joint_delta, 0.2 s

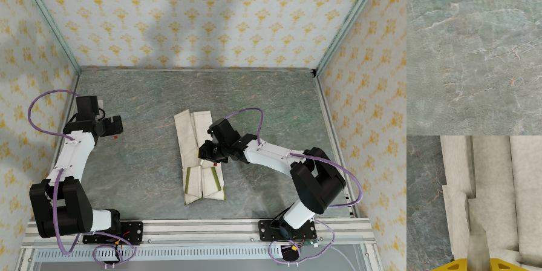R joints 40 95 54 -17 -17 49, 262 -9 80, 19 56 -81, 0 -82 -57, 11. L joints 10 80 56 -31 -4 -3, 353 359 146, 55 14 -82, 21 -98 -3, 93. Camera -135 22 987, 47 -3 -88, -2 -100 3

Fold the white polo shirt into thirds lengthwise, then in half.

R459491418652416473489
